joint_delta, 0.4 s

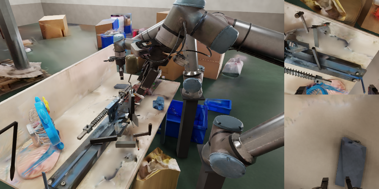R joints 72 -77 109 -122 -92 -202, 541 -352 110, -2 -4 -100, 9 -100 3, 26. L joints 71 -126 112 -103 -82 -16, 376 361 414, 47 -1 -88, 0 100 -1, 87. Camera 350 918 717, 2 -86 -51, -100 -3 1

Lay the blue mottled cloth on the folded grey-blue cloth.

R552304545750533670501
